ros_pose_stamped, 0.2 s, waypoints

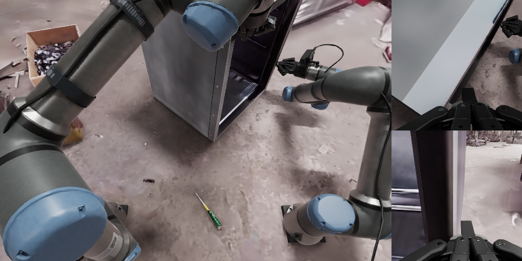R 738 -361 175, 59 77 -24, 80 -60 2, 0. L 382 -87 575, 51 -11 -85, -17 -98 3, 1. Camera -143 47 938, 53 -1 -85, 0 -100 1
right_pose: {position: {x: 0.7383, y: -0.3605, z: 0.1748}, orientation: {x: -0.701, y: -0.355, z: -0.556, w: 0.270}}
right_gripper: {position: 0.0000}
left_pose: {position: {x: 0.3823, y: -0.0867, z: 0.5755}, orientation: {x: 0.959, y: -0.080, z: 0.270, w: 0.036}}
left_gripper: {position: 0.0010}

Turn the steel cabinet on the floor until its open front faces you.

right_pose: {position: {x: 0.7426, y: -0.3637, z: 0.1747}, orientation: {x: -0.701, y: -0.355, z: -0.556, w: 0.271}}
left_pose: {position: {x: 0.3830, y: -0.0843, z: 0.5730}, orientation: {x: 0.959, y: -0.082, z: 0.269, w: 0.039}}
left_gripper: {position: 0.0006}
